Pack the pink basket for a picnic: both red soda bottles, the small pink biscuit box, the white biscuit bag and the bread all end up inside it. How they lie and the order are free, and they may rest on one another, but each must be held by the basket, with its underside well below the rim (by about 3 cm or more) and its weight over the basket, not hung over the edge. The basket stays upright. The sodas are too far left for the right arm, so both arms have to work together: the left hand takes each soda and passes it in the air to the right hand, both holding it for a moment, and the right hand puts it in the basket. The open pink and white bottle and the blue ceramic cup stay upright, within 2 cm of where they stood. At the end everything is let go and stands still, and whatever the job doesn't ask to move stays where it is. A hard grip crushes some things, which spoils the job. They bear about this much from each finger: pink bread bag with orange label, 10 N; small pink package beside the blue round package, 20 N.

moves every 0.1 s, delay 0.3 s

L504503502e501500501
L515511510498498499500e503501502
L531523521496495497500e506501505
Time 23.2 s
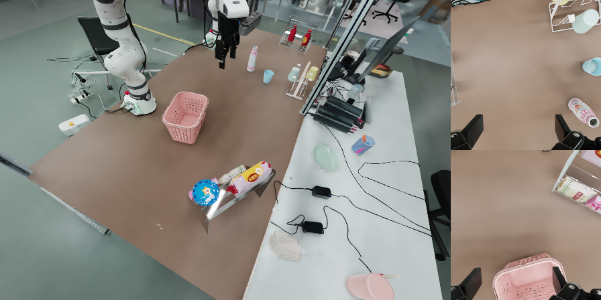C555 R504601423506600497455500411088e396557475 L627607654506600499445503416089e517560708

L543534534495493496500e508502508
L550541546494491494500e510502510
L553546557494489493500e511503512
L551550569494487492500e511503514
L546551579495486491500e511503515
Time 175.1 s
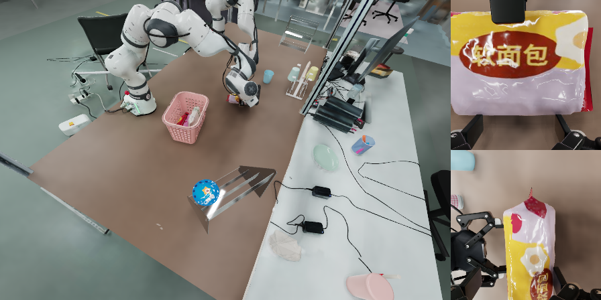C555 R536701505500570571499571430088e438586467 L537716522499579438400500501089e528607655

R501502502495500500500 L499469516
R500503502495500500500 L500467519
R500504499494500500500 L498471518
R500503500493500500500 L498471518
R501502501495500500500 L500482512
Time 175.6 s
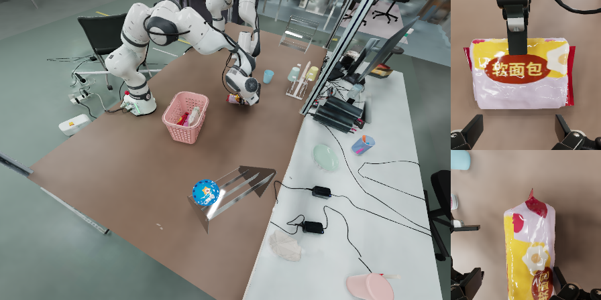C555 R536702506500574567499567426088e437585469 L537702529500579438400500501089e528594663

R500503500496500500500 L500482513
R500503498495500500500 L498479515
R500503499493500500500 L500469521
R501502502495500500500 L500478517
R501503501496500500500 L498482515
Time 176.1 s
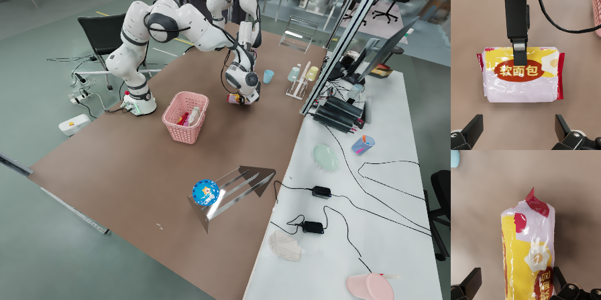C555 R535703506500580560499560420088e437583472 L537690536499579438400500501089e528583672

R500504498495500500500 L498479517
R501504499493500500500 L501470524
R500502502495501500500 L500479518
R500502500496501500500 L497483516
R500503497496500500500 L499480519
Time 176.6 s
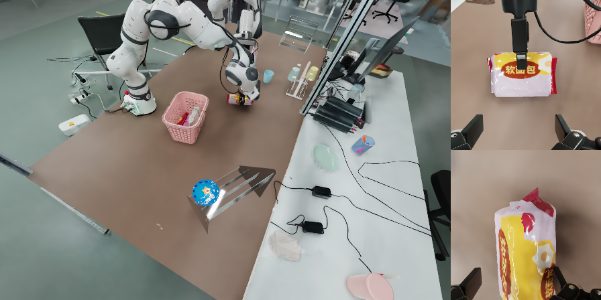C555 R536704506500585553500553415088e436582475 L537676545499578438400500501089e527574683

R501503499494500500500 L502473527
R501502502496500499500 L500481520
R501501501496500499500 L496483518
R500502498496500500500 L499480521
R501502499495500500500 L503475529
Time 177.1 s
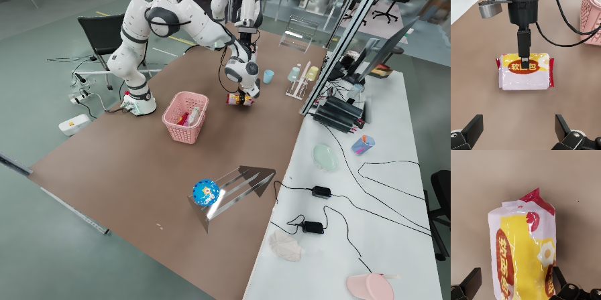C555 R536705506500589546499546411088e436581478 L538664555500579438400501501089e524566697

R501502501497500500500 L500483520
R501502499498500500500 L497484518
R500501497498500500500 L499484518
R500501499 L500482520
R501501501498500500500 L499485516
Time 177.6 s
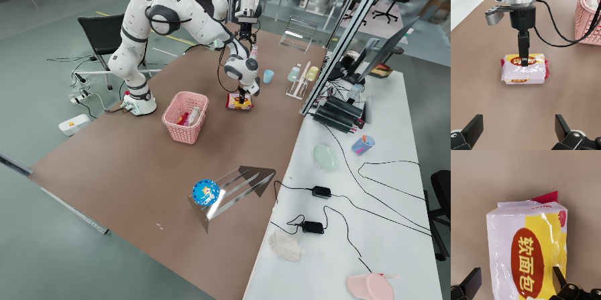C555 R536706507500592540500540408088e435581480 L537655565500579439400500501089e520561709

L498490510
L499492508
L499492507
L500492507
L501493507
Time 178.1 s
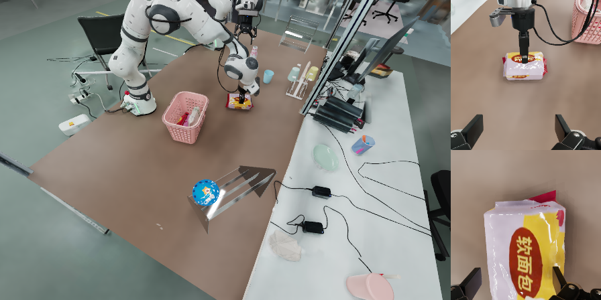C555 R535706506500592538500538408088e435580481 L537649572499579439400500501089e520560720

L499494506
L499493506
L500493506
L500495504
L499497502
